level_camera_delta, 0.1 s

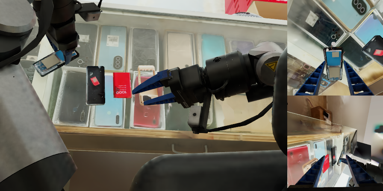R 71 610 349, -86 51 -7, -51 -86 -5, 59. L -141 672 496, 0 100 -1, 65 0 -76, 49. Camera 690, 10 86 50, 99 -12 0

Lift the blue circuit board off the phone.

R508498508499501505501 L499500500501500500479
